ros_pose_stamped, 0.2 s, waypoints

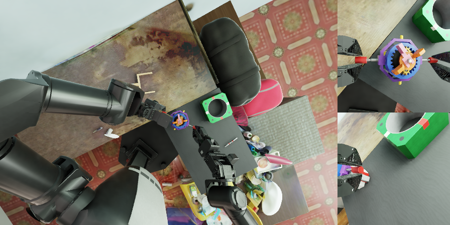R 388 -43 88, 18 54 -82, -90 -26 -36, 14. L 337 144 84, 11 -40 -91, -96 -27 1, 13. Camera 416 173 819, -8 -7 -99, 66 -75 0
right_pose: {position: {x: 0.3884, y: -0.0426, z: 0.0876}, orientation: {x: -0.789, y: 0.538, z: 0.082, w: 0.286}}
right_gripper: {position: 0.0136}
left_pose: {position: {x: 0.3374, y: 0.1437, z: 0.0840}, orientation: {x: 0.780, y: -0.589, z: 0.166, w: 0.131}}
left_gripper: {position: 0.0134}

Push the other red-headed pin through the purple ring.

right_pose: {position: {x: 0.3882, y: -0.0426, z: 0.0875}, orientation: {x: -0.791, y: 0.533, z: 0.084, w: 0.288}}
right_gripper: {position: 0.0000}
left_pose: {position: {x: 0.3325, y: 0.1519, z: 0.0804}, orientation: {x: 0.784, y: -0.586, z: 0.156, w: 0.129}}
left_gripper: {position: 0.0000}
